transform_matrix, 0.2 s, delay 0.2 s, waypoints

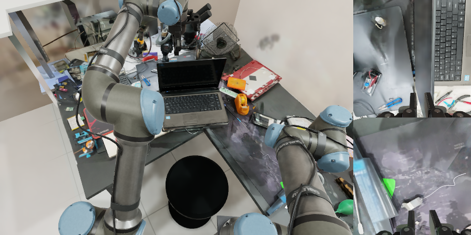R 296 -499 134, 0 0 -100, 94 33 0, 22. L 728 11 298, 0 1 -100, -98 -18 -1, 13. Camera -98 -27 965, 56 2 -83, 6 -100 2
right matrix: -0.335 0.942 -0.003 0.296 0.942 0.335 0.000 -0.499 0.001 -0.003 -1.000 0.134; gripper: 0.022
left matrix: 0.177 -0.984 0.004 0.728 -0.984 -0.177 0.005 0.011 -0.004 -0.005 -1.000 0.298; gripper: 0.013

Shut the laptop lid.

right matrix: -0.362 0.932 -0.003 0.239 0.932 0.362 0.000 -0.533 0.001 -0.003 -1.000 0.131
left matrix: 0.177 -0.984 0.000 0.736 -0.984 -0.177 0.007 0.011 -0.007 -0.001 -1.000 0.270; gripper: 0.014
